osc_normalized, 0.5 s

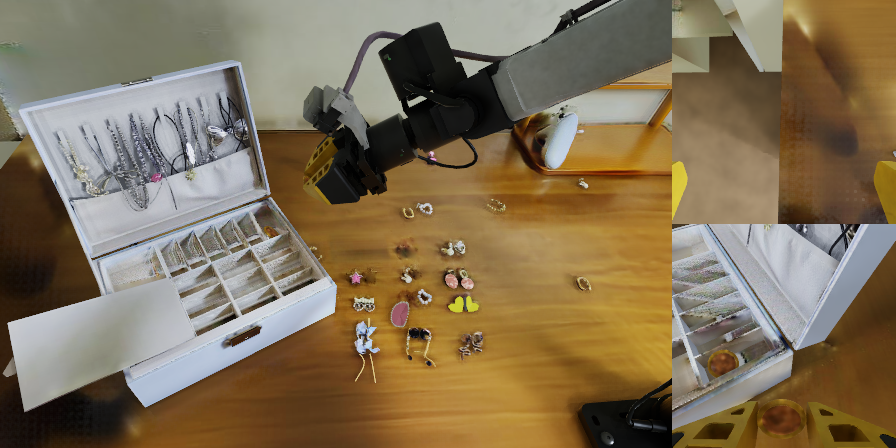R 310 -41 93, 7 84 -54, 100 -7 1, 23. L 270 445 304, 46 -1 -89, 0 -100 1, 94. Camera -119 -15 453, 69 -10 -71, -9 -99 4

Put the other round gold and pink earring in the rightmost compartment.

[-0.029, 0.183, -0.045, 0.040, 0.007, 0.091, 1.00, 0.000, 0.000, 0.000, 0.000, 0.000, 0.000, -1.00]
